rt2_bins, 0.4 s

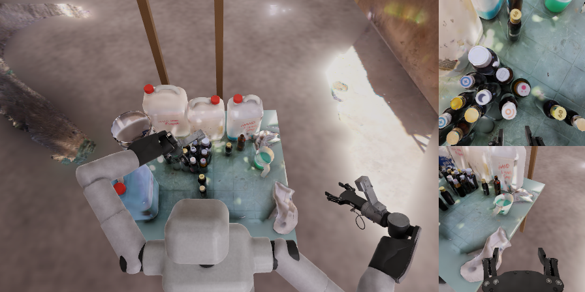R 264 -522 300, 70 42 -58, 51 -86 -2, 70. L 479 128 149, 12 -20 -97, -84 -54 0, 40. Camera -81 -38 1298, 49 0 -87, -1 -100 -1

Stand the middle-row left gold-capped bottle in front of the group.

0 128 128 128 128 128 128 0 160 157 124 128 129 133 106
